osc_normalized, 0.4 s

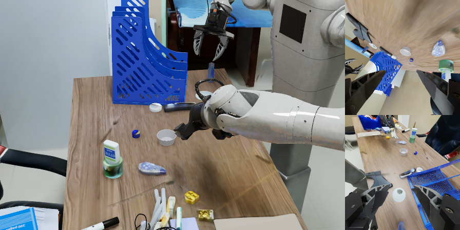R 97 -362 165, 55 37 -75, 63 -77 7, 60. L 354 -56 155, 1 -81 -59, 89 28 -36, 78. Camera 886 844 862, -40 -73 -55, -88 47 0

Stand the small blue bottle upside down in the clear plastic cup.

[-0.278, -0.217, -0.113, -0.036, 0.118, -0.259, -0.52, 0.000, 0.000, 0.000, 0.000, 0.000, 0.000, -1.00]
